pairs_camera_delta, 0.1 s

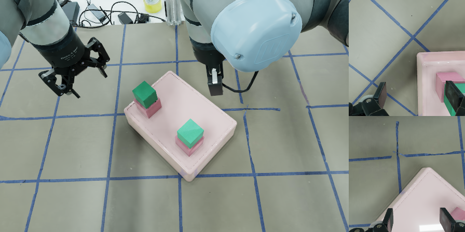R 107 -88 506, 27 39 88, -3 92 -39, 66. L -211 -79 508, 4 41 91, 71 -66 26, 80. Camera 692, -5 -41 -91

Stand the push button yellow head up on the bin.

R: position x=+64 y=-85 z=+62 rotation rx=+0.7 ry=-3.5 rz=-30.2 grip=-1 | L: position x=-38 y=+7 z=-2 rotation rx=-0.1 ry=+0.0 rz=-0.1 grip=+1
